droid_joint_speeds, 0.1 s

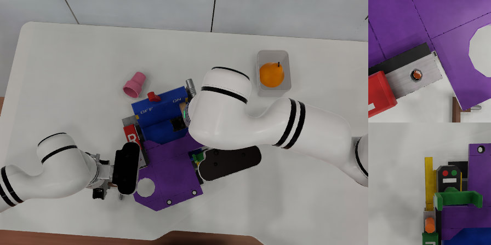R joints 86 97 -125 -75 -112 -88 52, 383 10 221, 24 10 -97, -36 93 1, 27. L joints -37 -86 132 100 124 84 -147, 274 207 69, 4 0 -100, -100 7 -4, 21. Camera 160 18 920, 30 1 -95, 2 -100 0

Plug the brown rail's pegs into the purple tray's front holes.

[0.00, 0.00, 0.00, 0.00, 0.00, 0.00, 0.00, 0.53, 0.02, -0.01, -0.01, 0.00, -0.01, -0.03, 0.01, 0.65]
